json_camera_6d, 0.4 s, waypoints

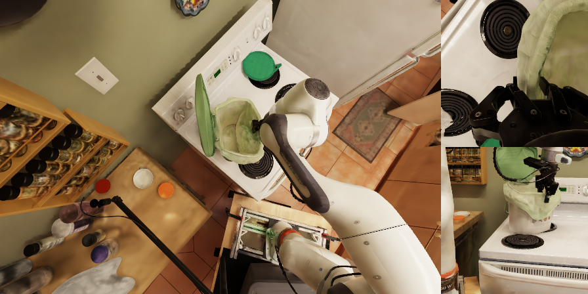R 175 -72 741, -20 22 95, -98 -1 -20, 50. Camera 897, 0 -18 -98
{"arm": {"position": [0.175, -0.072, 0.741], "rotation": [0.036, 0.975, -0.221, -0.980, -0.009, -0.200], "gripper": 0.050}}

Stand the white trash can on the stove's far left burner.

{"arm": {"position": [0.171, -0.079, 0.751], "rotation": [0.042, 0.979, -0.201, -0.983, 0.005, -0.184], "gripper": 0.000}}
